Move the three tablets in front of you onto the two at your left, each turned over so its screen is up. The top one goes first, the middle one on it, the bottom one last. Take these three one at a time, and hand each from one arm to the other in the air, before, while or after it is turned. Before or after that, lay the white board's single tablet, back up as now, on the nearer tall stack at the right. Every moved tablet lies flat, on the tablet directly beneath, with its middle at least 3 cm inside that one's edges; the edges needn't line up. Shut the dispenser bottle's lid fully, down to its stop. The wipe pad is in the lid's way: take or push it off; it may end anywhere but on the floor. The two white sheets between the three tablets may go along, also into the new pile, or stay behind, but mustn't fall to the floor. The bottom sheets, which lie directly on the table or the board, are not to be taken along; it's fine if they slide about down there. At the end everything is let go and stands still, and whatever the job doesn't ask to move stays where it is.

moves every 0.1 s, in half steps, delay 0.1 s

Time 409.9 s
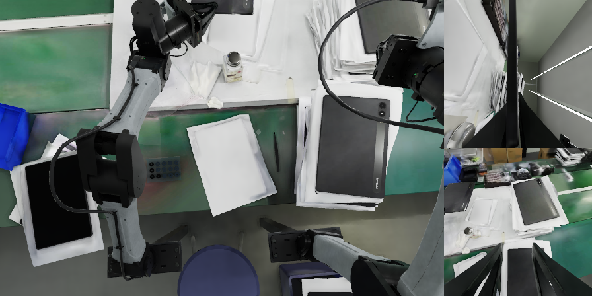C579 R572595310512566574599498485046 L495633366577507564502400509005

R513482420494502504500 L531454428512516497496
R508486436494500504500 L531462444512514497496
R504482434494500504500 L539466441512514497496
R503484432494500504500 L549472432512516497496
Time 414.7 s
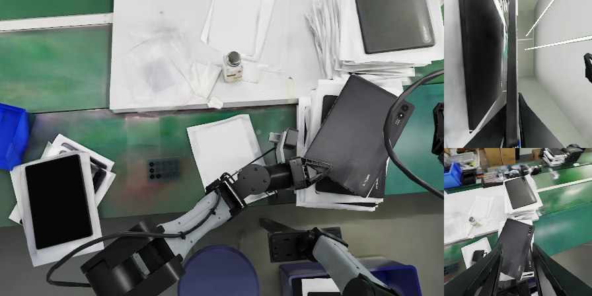C579 R579581279516565574598500479046 L558637266599496516497400494005

R501504503 L519510506506496496496
R501504503 L518510508506496496496
R501504503 L518510508506496496496
R502504501 L517510505506498496496
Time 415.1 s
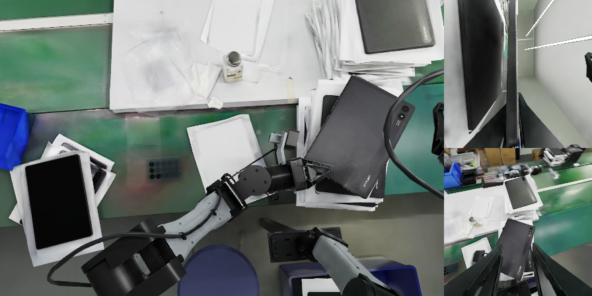C579 R579581279516565574598500479046 L558637266599496516497400494005

R502504501 L517510505506498496496
R502504501 L517510505506498496496
R501504503 L517510505506498496496
R501504503 L517510505506498496496
L517510505506498496496
L517508505505498498496
L512500503
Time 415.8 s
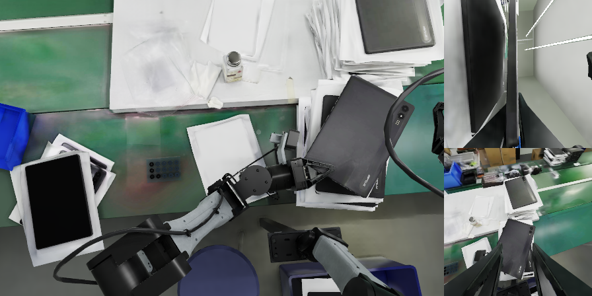C579 R579581279516565574598500479046 L559639266598496517497400493005

L508488501504498495496
L504484502504498495496
L504486502504500495496
L504488502
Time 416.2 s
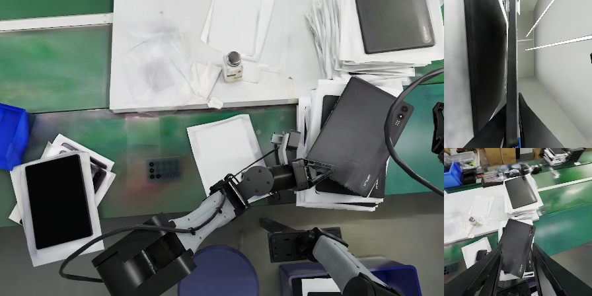C579 R579582279515566574598500479046 L560640266598495517497400492005

L504488502
L504490502
L504490502
L504490502
L504492502
L504492502
L504492502
L504492502
L507514505
L508536508
L506550507
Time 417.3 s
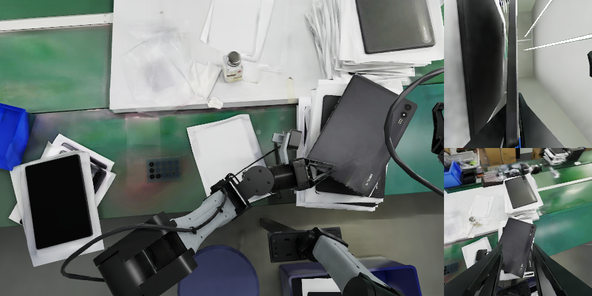C579 R579582279515566574598500479046 L561640266598493517495401491005

L503554503
L500540500
L497528497
L495528496
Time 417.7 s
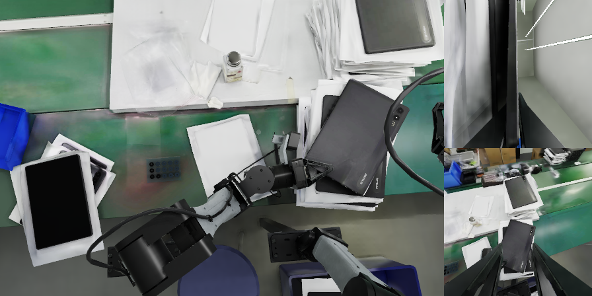C579 R579582279515566574598500479046 L562647267598494517496401491005

L494532498
L493538497
L493544497
L493542495496500505540
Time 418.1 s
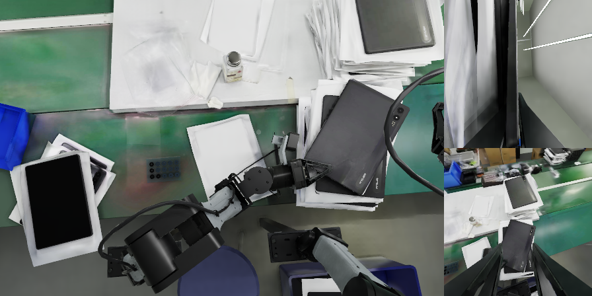C579 R579582279515566574598500479046 L562649268598490517492401488005

L493544495495500507540
L495560496489500515528
L498596504477498527500
L500600504477498529500
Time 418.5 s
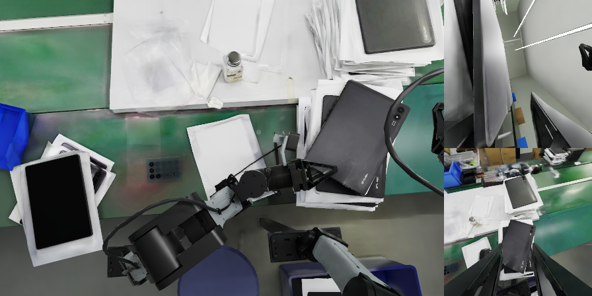C579 R579582279515566574598500479046 L561643267597479515482404480045

L500604504475498528500
L490604498474498530500
L480606491474498530500
L471608485473498532500
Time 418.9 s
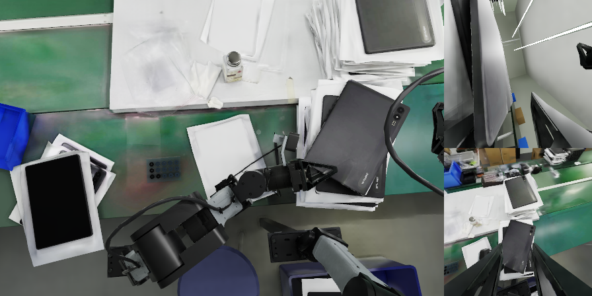C579 R579582279515566574598500479046 L561643266596478515481404479045

L470606483473500532500
L473602482473502532500
L481596488473502532500
L481592488473502532500
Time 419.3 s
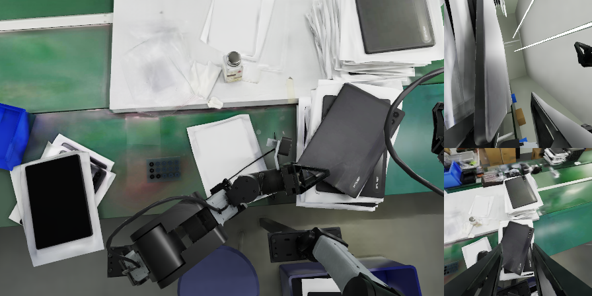C579 R579582279515566574598500479046 L558645265596478517481404478045

L480590485471502531500
L477590483471502531500
L475588483474502530500
L480584485475502528500
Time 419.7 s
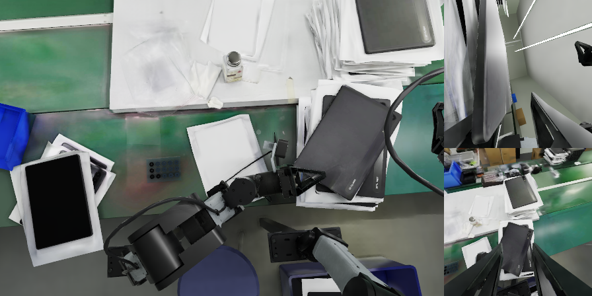C579 R579582279515566574598500479046 L556646264596479517483404479045

L484582487475502528500
L487580490475502526500
L489580491475502526500
L489580491475502526500
